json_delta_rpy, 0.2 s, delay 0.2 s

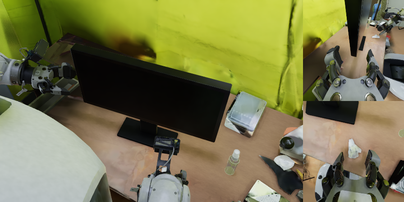R 354 -143 57, 61 11 -79, 18 -98 0, 70. L 499 232 186, 27 -95 -17, -96 -27 0, 76. Camera -44 -228 863, 62 22 -76, 33 -94 0

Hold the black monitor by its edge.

{"right": {"grip": 0.57}, "left": {"grip": 0.62}}
